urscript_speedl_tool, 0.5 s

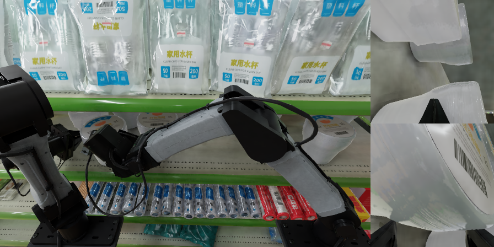R -201 422 485, -32 40 86, 38 -78 50, 62. L -348 413 532, 41 23 88, 33 -94 10, 0. Camera 512, 0 57 82, 100 0 0

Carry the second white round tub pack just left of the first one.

speedl(in_tool([0.001, -0.008, -0.012, 0.06, 0.02, 0.02]), a=5) # right
rq_move(93) # right
speedl(in_tool([-0.004, 0.000, -0.016, -0.01, -0.01, 0.00]), a=5) # left
rq_move(255) # left
